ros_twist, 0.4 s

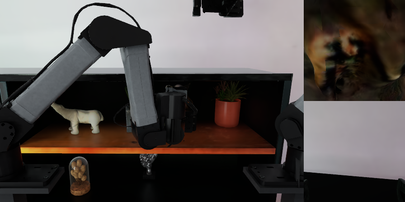R 310 -176 611, 97 12 -22, 12 -99 -1, 98. L 285 -79 292, 99 -17 -1, -17 -99 0, 77. Camera -415 5 494, 98 0 -22, 0 -100 0

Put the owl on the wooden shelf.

right_twist: {linear: {x: 0.000, y: 0.000, z: 0.000}, angular: {x: 0.00, y: 0.00, z: 0.00}}
right_gripper: {position: 0.098}
left_twist: {linear: {x: 0.024, y: 0.003, z: -0.034}, angular: {x: 0.07, y: 0.03, z: -0.01}}
left_gripper: {position: 0.036}
